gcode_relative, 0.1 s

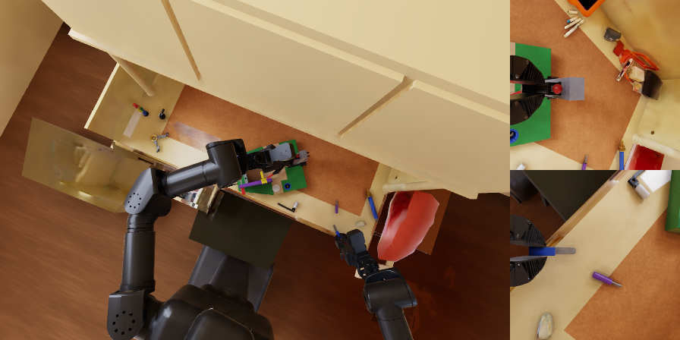R 401 -346 59, 26 25 -93, 68 -74 -1, 11. L 606 -19 188, 40 -54 -74, -82 -57 -3, 10. Camera 413 46 1126, 11 4 -99, 38 -93 0

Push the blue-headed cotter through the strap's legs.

T1 G91 G1 X-0.2 Y-0.4 Z-0.2 A0.0 B0.0 C0.0 S0.0
T2 G91 G1 X0.0 Y0.0 Z0.0 A0.0 B0.0 C0.0 S0.0
